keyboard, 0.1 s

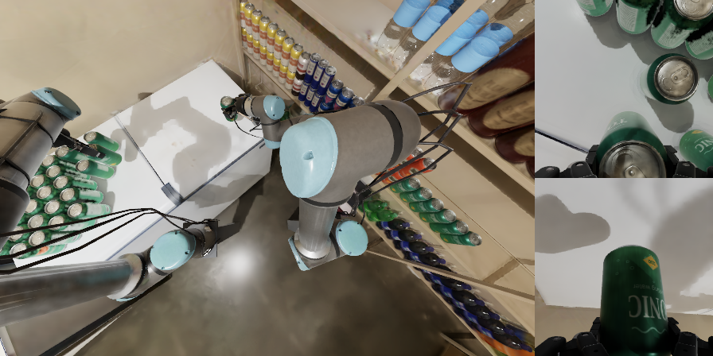R -173 603 519, -70 53 48, -57 -1 -82, 63. L -711 600 269, 0 100 0, -90 1 44, 63. Camera 757, 2 97 26, 100 -2 0

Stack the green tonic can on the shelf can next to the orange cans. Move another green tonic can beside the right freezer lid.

R> d29 r3 s8 x40 L> d18 r1 w8 x40
